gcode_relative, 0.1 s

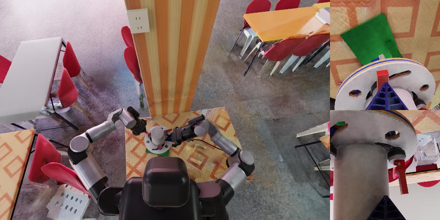R 342 -21 328, -7 71 -70, -100 -1 9, 0. L 428 134 282, 10 -23 -97, 81 -55 22, 0. Camera 37 -32 1314, 48 2 -88, 0 -100 -2

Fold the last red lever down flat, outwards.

T1 G91 G1 X-1.3 Y2.5 Z0.3 A0.5 B0.3 C-0.3 S0.0
